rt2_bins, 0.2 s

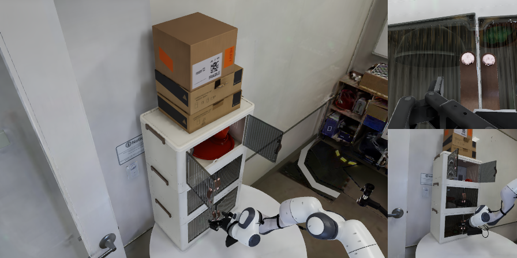R 830 -54 143, 86 -18 -47, 22 98 2, 89. Camera 205 764 1664, 54 -55 -64, -71 -70 0

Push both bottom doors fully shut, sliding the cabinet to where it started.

0 128 128 128 128 128 128 0
